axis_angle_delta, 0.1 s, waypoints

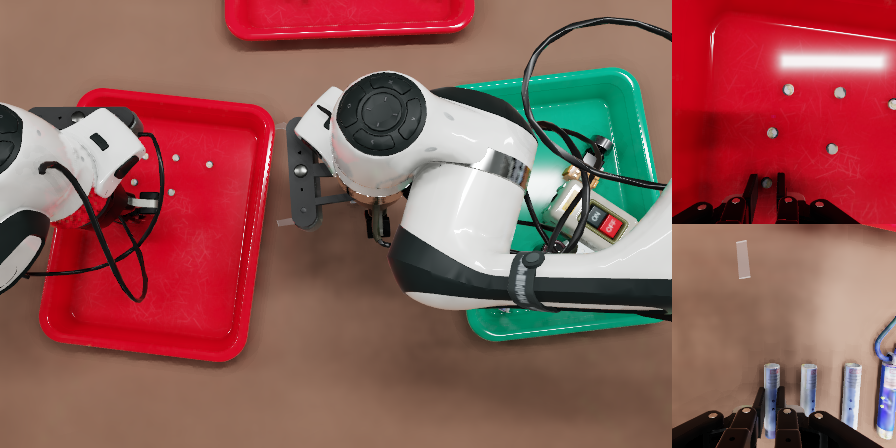R 462 -52 16, 0 -1 -100, 100 6 0, 13. L 443 269 17, 0 0 -100, -1 -100 0, 20. Camera 307 -18 865, 14 2 -99, -2 -100 -2

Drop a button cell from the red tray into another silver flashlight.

right position: -0.1 0.0 0.1; rotation: 0.19 0.49 -0.85 0.1; gripper: 2.4
left position: 0.0 0.0 0.0; rotation: -0.19 -0.66 -0.73 0.3; gripper: 1.9
